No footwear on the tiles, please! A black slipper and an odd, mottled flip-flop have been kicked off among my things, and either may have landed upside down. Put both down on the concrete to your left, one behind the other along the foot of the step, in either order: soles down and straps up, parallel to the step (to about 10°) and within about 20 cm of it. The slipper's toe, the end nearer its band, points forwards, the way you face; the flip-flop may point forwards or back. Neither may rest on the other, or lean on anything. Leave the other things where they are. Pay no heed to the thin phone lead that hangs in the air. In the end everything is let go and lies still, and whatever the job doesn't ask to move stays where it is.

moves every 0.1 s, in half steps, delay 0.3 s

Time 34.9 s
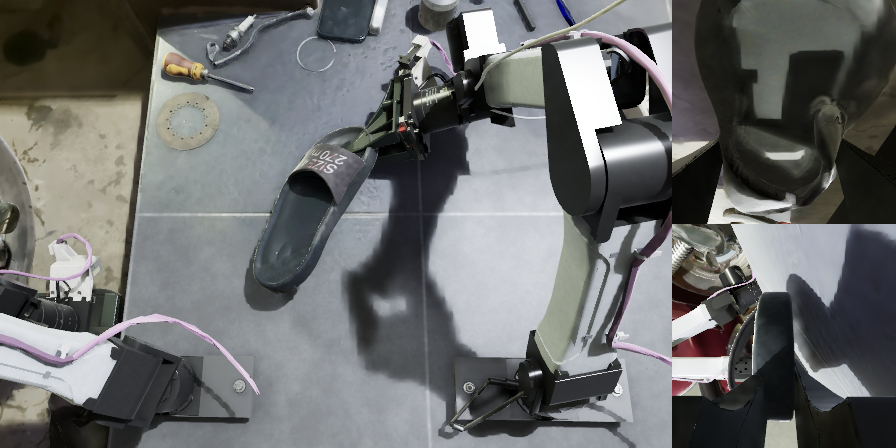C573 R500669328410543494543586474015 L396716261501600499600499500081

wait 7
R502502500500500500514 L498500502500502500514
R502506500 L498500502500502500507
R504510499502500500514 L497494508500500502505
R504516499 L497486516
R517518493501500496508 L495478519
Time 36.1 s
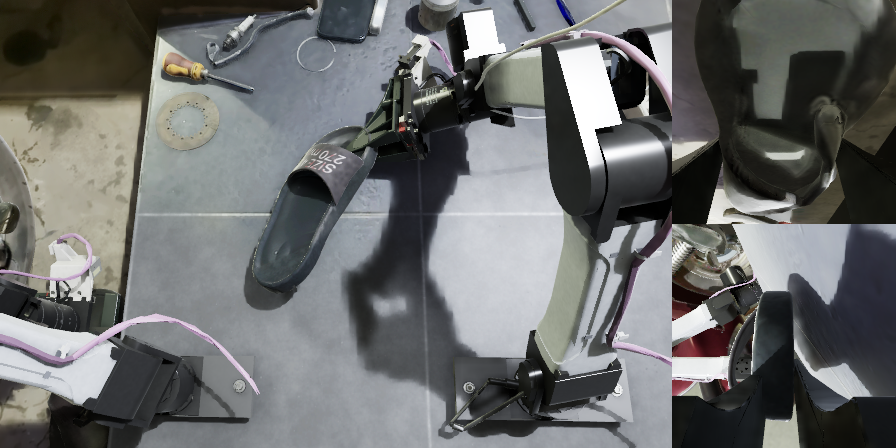C573 R500668328410542494542587474022 L396716261501600499600499500084

R531518487499500496507 L496472522
R545518483 L497460520
R554516482507500497500 L491448519
R557506483511498498500 L481438517502508511500
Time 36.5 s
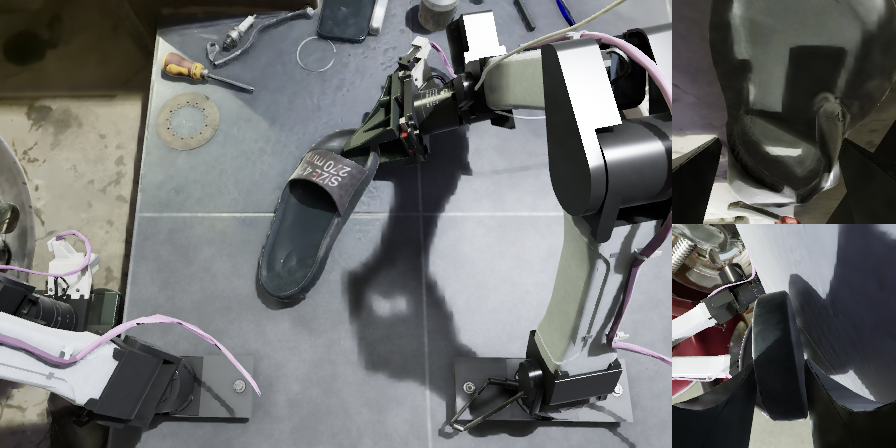C573 R501668327409542494542587473035 L396714262501600498600499499087

R560496481512498498500 L473436514501518518500
R559466485515496496509 L472434510500530524500
R557438489519496497509 L482436501496538524500
R563436510527502496540 L495436495495536517500
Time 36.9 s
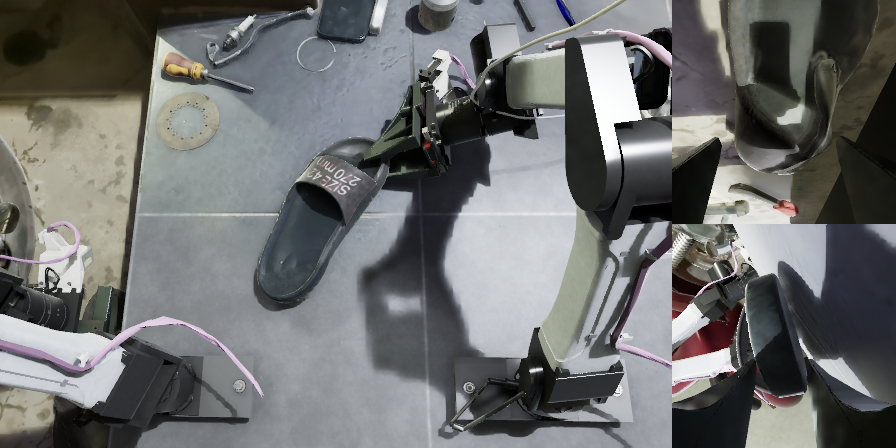C573 R508668323409541493541585468037 L395705263499600498600501498087

R571448536533508495540 L499436496494530513500
R571466538527512494525 L498444500496524512500
R573480538524514492500 L502448502497516508500
R576482541520516489500 L508448503498508502500
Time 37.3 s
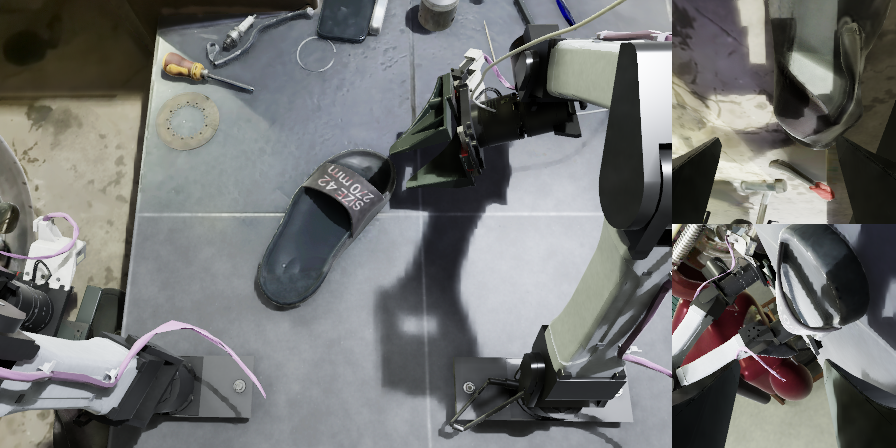C573 R517658320409541495540585465072 L391692263485599499597514482087

R581480548520518489500 L505442507
R585480548518518487500 L489434516504500503500
R583480548516516486500 L482428521505498505500
R584480546517514484500 L485428520505496505500
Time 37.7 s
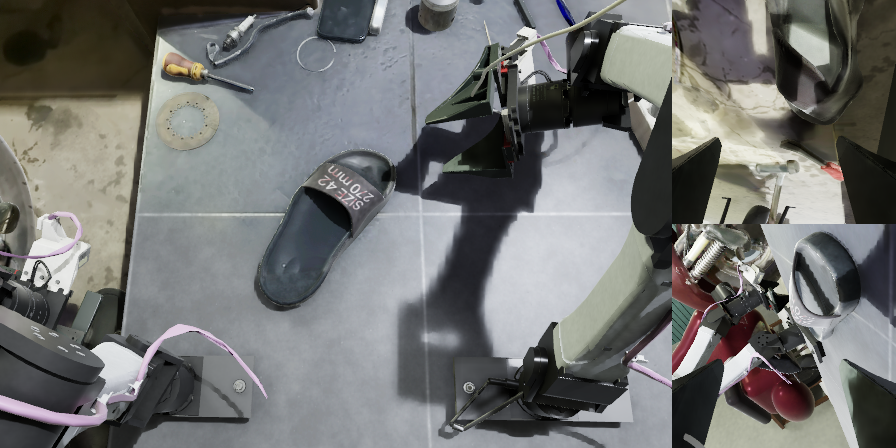C573 R529653325409540508536587466086 L395683261484599497596515475087

R559492534512508486500 L496424524506490503500
R536506518508502485500 L506418527508484501500
R517516507504496486500 L502434527508484503500
R514518504502496488500 L520454538511478506500
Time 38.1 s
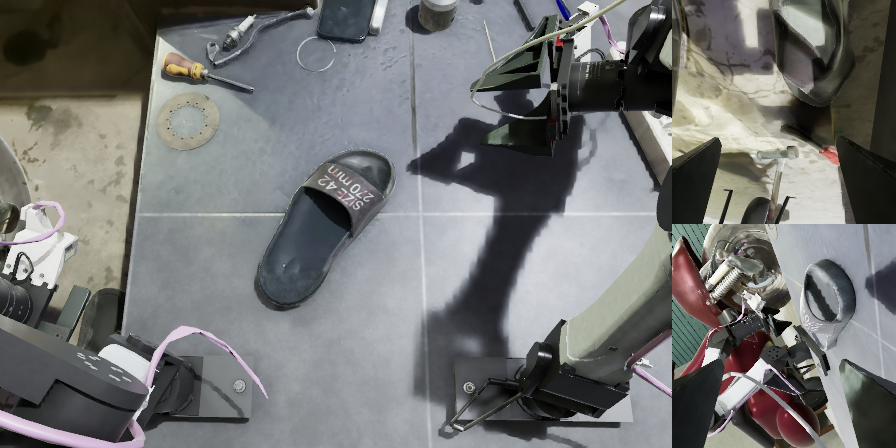C573 R541647332411541521533589467086 L395673261485599496596514475087

R514518504504496488500 L545468546510472504500
R513518506504496488500 L563472551510464502500
R512516504502498490500 L565474551512458502500
R510516502499498494500 L567474549512456502500
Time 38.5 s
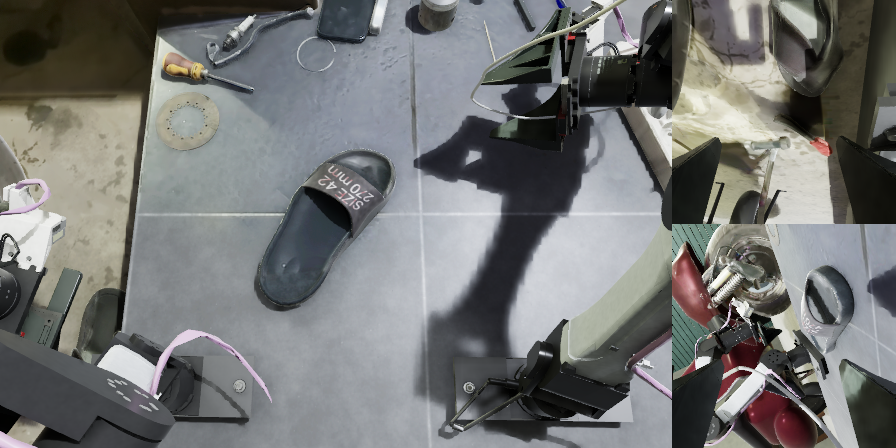C573 R542647333412541523533589468086 L399664264485599497597514480087

R506514501 L571474550512456502500
R504510501 L547480538510464504500
R500504500 L546480540510464504500
L556478541510468502500
